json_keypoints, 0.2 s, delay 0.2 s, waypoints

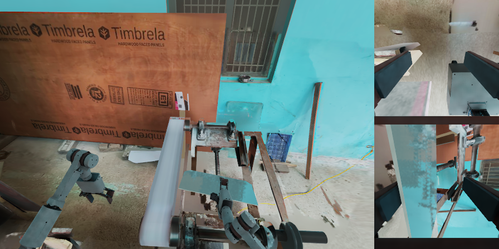R 626 -145 776, 87 -3 -49, 48 -14 87, 77. L 532 400 773, 4 1 -100, -2 -100 -1, 78. Base. Camera 112 -3 1541, 80 3 -60, 3 -100 0
{"right": {"points": [521.9, -141.1, 834.9, 603.1, -138.3, 734.1, 649.8, -151.7, 817.9]}, "left": {"points": [527.3, 399.0, 893.2, 530.7, 350.6, 773.0, 532.4, 448.7, 773.5]}, "base": [0.0, 0.0, 0.000]}

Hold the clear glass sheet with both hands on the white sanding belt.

{"right": {"points": [521.8, -141.1, 837.7, 602.8, -138.3, 736.5, 650.0, -151.8, 821.3]}, "left": {"points": [527.2, 398.7, 893.9, 530.8, 350.4, 773.7, 532.5, 448.5, 774.3]}, "base": [-0.9, -0.5, 0.001]}
